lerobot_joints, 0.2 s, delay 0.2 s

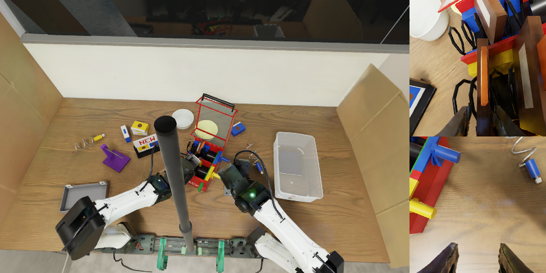R joints 40 54 51 -60 24 37, 212 -165 187, 56 -5 -82, -7 -100 1, 33. L joints -47 76 41 -10 -27 10, 300 54 132, 76 -13 -63, -49 -75 -44, 21. Camera -112 -36 1008, 54 0 -84, 3 -100 2
{"right_j1.pos": 40.2, "right_j2.pos": 53.7, "right_j3.pos": 51.1, "right_j4.pos": -60.1, "right_j5.pos": 23.7, "right_j6.pos": 37.4, "right_grip.pos": 36, "left_j1.pos": -46.5, "left_j2.pos": 76.1, "left_j3.pos": 41.2, "left_j4.pos": -9.6, "left_j5.pos": -26.9, "left_j6.pos": 9.8, "left_grip.pos": 23}

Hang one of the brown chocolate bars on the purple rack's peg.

{"right_j1.pos": 40.2, "right_j2.pos": 53.7, "right_j3.pos": 51.0, "right_j4.pos": -60.1, "right_j5.pos": 23.7, "right_j6.pos": 37.3, "right_grip.pos": 37, "left_j1.pos": -46.5, "left_j2.pos": 76.2, "left_j3.pos": 41.2, "left_j4.pos": -9.6, "left_j5.pos": -26.7, "left_j6.pos": 9.9, "left_grip.pos": 0}
